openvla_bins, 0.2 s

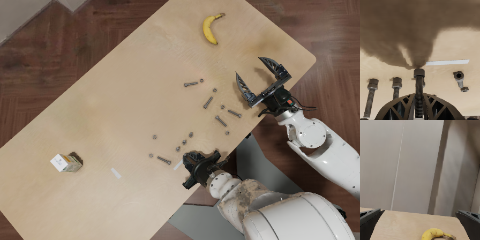R 214 -153 762, -62 -78 8, 78 -62 -3, 79. L 22 121 839, -52 -31 80, -71 68 -19, 7. Camera 892, -1 -23 -97

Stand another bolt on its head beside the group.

128 128 128 128 128 128 255 128 130 131 133 126 123 0
